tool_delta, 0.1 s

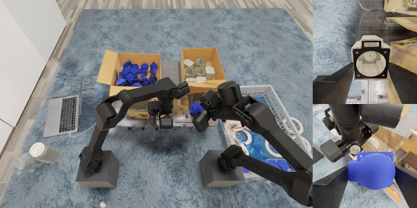R 168 607 367, -54 70 47, 66 0 75, 59. L 39 758 418, -3 100 0, -1 0 100, 50. Camera 822, 0 84 55, 100 0 0

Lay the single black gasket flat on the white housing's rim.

R500500500500500500489 L500500500500500500497
